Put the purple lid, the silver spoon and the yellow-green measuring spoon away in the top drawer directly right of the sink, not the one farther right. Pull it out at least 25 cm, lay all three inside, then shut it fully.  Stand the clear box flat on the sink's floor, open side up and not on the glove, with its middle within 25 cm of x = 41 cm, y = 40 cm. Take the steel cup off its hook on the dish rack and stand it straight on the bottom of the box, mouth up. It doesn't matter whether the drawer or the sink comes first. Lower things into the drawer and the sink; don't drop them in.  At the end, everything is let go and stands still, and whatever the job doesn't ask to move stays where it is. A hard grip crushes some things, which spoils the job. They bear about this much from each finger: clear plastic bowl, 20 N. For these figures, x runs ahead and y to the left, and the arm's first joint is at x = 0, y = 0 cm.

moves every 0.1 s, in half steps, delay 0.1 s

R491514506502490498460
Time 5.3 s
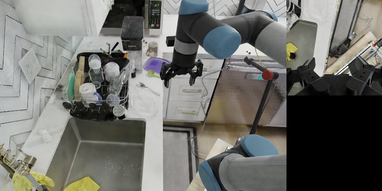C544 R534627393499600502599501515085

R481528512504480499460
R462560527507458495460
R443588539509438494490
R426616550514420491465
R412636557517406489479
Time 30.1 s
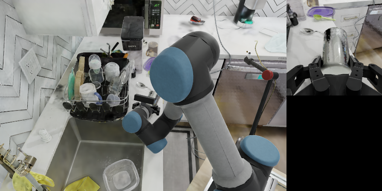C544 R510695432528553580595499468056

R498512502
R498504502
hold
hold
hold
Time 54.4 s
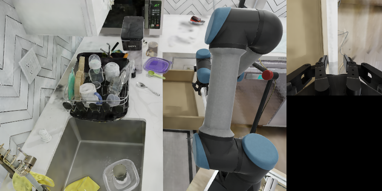C544 R595722482521598499598479495035

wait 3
R496478501
R492456500
R479410502500504500500
R467366503502508500500
R433352498504530501500
R403348494508550502500
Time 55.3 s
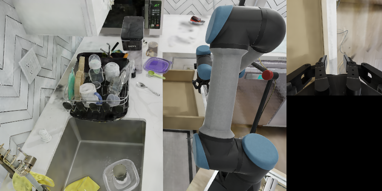C544 R594714481521598498598479493035

R376372488509576504500
R354396483513592505500
R343418481513604505500
R335434479515612505500
R333442479515614505500
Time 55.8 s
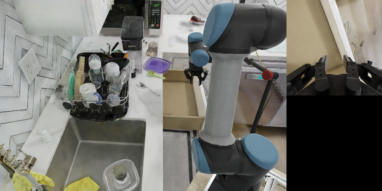C544 R576698479518598494588482456035

R331446478515616505500
R331446476515616505500
R329446476515618505500
R329448476515618505500
R329450478515618505500
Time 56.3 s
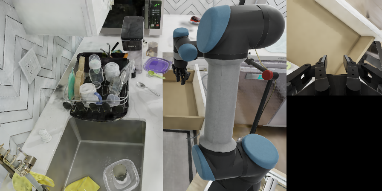C544 R552691475511599492547488413035

R330460480515618505500
R332470483515616505500
R337492488515616507500
R342514493513614507500
R358530496513604507500
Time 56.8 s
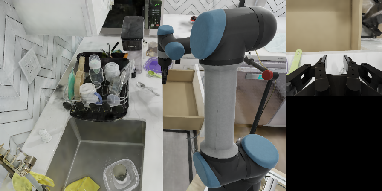C544 R526688472504600495481496402035

R373540502511594506500
R397538503509574504500
R418534503507558504500
R442522502505538503500
R463512502503524503500
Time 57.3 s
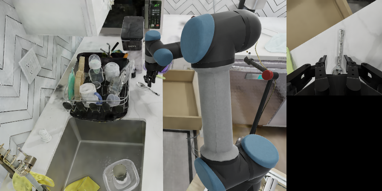C544 R511693472501600498445499417035

R475504503502512502500
R483498503
R487496501
R489496502
R492496500
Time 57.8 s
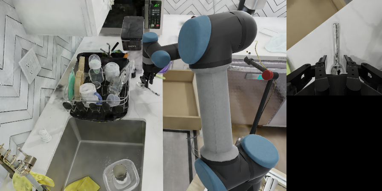C544 R508695472500600499438499421035

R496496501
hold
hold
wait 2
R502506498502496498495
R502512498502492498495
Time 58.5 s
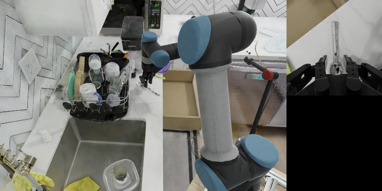C544 R507694472500600499438499421035

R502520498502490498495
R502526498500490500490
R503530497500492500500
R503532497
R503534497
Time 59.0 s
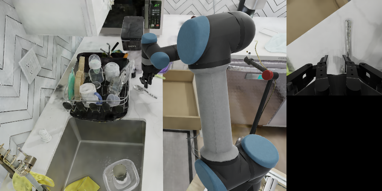C544 R507696473500600500442500419029

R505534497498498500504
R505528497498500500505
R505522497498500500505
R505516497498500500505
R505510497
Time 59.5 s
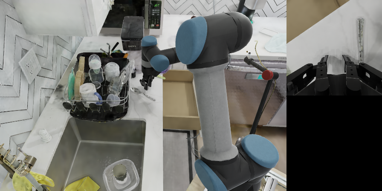C544 R507700473500600500443500418030

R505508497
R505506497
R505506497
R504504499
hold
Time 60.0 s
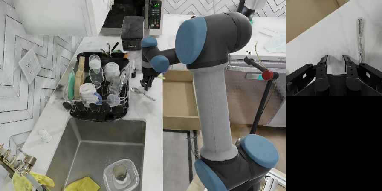C544 R507701472500600500443500418030

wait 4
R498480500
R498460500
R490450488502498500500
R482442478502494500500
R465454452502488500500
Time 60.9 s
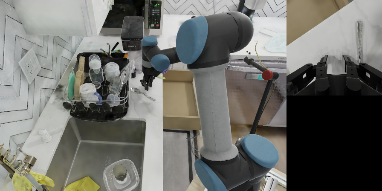C544 R508699471500600499443499418030

R450468428502482500500
R447482423502482500500
R448490426502482500500
R463492445502488500500
R475492464502492500500
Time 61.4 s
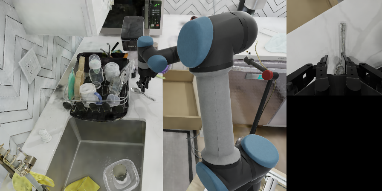C544 R502695463500600499449499414030

R484492480
R490492490
R493492494
R497492497
R498494500
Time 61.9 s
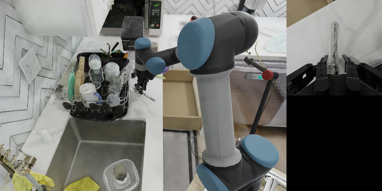C544 R499695459500600500451500413030

R500496500
hold
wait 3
R502508502500504500500
R503514505500508500500
R503522505500510500500
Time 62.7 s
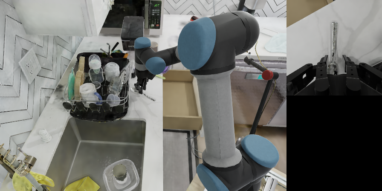C544 R499694459500600500451500413030

R505528505498510500500
R505532503498508500500
R506536501498506500500
R504536501
R504538501
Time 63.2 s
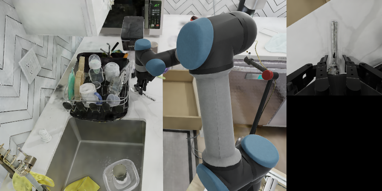C544 R499697460500600501448500415030

R504530501
R504524501
R504516501
R502512498
R502510498
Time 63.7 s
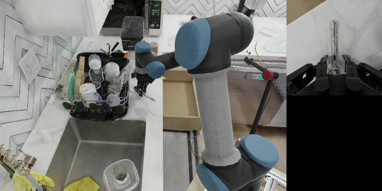C544 R499700460500600501447500415030

R502506498
hold
hold
hold
hold
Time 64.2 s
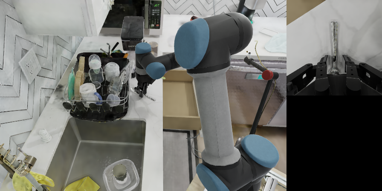C544 R500701459500600500447500415030

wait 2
R498498500500500500470
R498498500500500500470
R498498502500500500470
R498498502
R498496502500500500482
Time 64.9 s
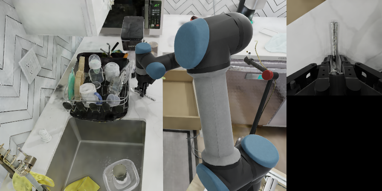C544 R500701459500600500447500415012

R498496502502500500494
R498498502502500500494
R498498502502500500494
hold
hold
hold
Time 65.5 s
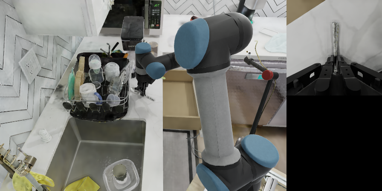C544 R500701460500600500447500415006

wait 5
R507480497500496500494
R513460497500492500494
R536434495500484500494
R558414496498478500494
R604422504498470500494
R639436511498464500494
